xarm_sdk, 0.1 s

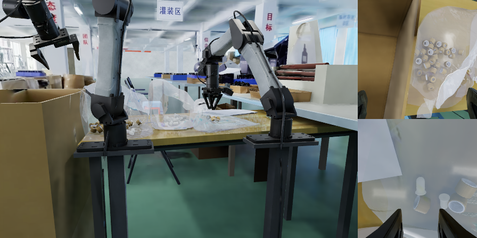R 423 -152 58, -2 1 -100, -98 -18 1, 36. L 201 430 256, 56 -17 -81, 16 -94 30, 97. Camera -692 178 220, 97 -15 -19, -15 -99 0
right.set_servo_cartesian([422.7, -151.9, 58.3, 179.2, 0.7, -79.6])
right.set_gripper_position(314)
left.set_servo_cartesian([200.8, 430.3, 256.4, 159.5, -29.7, 20.4])
left.set_gripper_position(840)

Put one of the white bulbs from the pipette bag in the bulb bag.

right.set_servo_cartesian([423.4, -159.3, 28.6, 179.2, 0.5, -79.4])
right.set_gripper_position(305)
left.set_servo_cartesian([200.7, 430.2, 256.3, 159.6, -29.7, 20.4])
left.set_gripper_position(850)
